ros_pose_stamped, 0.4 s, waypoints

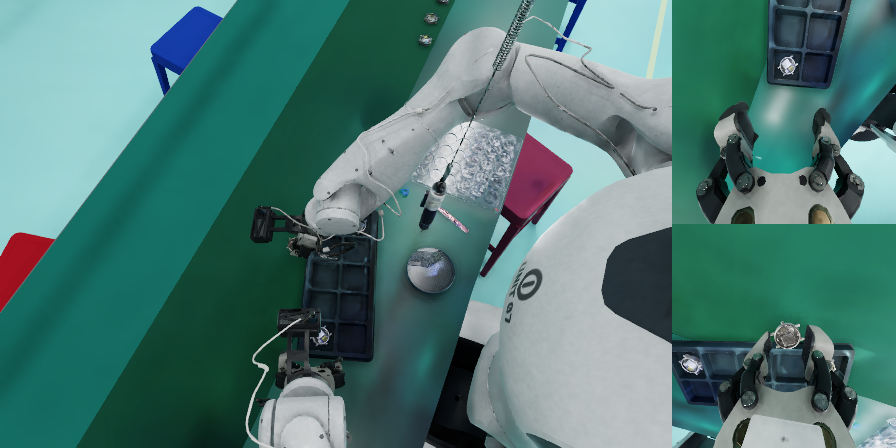R 485 -99 43, 38 14 -91, 34 -94 0, 44. L 330 129 143, 18 -37 -91, -90 -44 0, 80. Camera 258 186 962, 16 -37 -92, -91 -41 0
right_pose: {position: {x: 0.4852, y: -0.0992, z: 0.0433}, orientation: {x: -0.963, y: -0.170, z: -0.206, w: 0.038}}
right_gripper: {position: 0.0443}
left_pose: {position: {x: 0.3300, y: 0.1288, z: 0.1426}, orientation: {x: 0.830, y: -0.516, z: 0.180, w: 0.112}}
left_gripper: {position: 0.0798}

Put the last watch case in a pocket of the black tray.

right_pose: {position: {x: 0.4451, y: -0.1170, z: 0.0427}, orientation: {x: -0.963, y: -0.172, z: -0.206, w: 0.039}}
right_gripper: {position: 0.0000}
left_pose: {position: {x: 0.3300, y: 0.1289, z: 0.1428}, orientation: {x: 0.830, y: -0.516, z: 0.180, w: 0.112}}
left_gripper: {position: 0.0802}
